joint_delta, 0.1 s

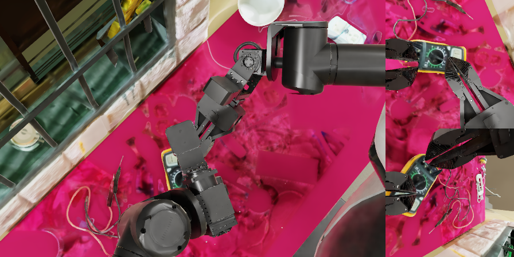R joints -15 -26 40 -94 1 14 56, 357 46 39, 0 82 -57, 100 0 1, 0. L joints -42 48 -72 -122 117 43 71, 285 78 59, 21 -15 -97, -46 -89 4, 9. Camera 170 220 978, 22 -24 -94, -74 -67 0

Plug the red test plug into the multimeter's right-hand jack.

L500497498506497500500491
